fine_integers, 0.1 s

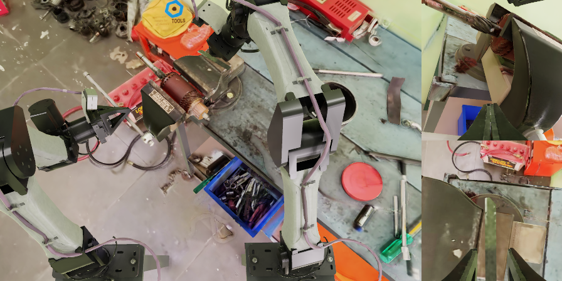R 494 -61 191, 28 37 -88, 80 -60 0, 24. L 369 183 98, 48 -87 -11, -75 -47 46, 0. Camera 9 -47 816, 36 1 -93, -1 -100 -1
49394,-6107,19140,-25573,-12784,-6331,2397,36940,18346,9817,17467,-5288,11743,0

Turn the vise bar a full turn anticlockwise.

49398,-6106,19143,-25566,-12787,-6352,2412,38391,19624,6124,18280,-3052,10554,0
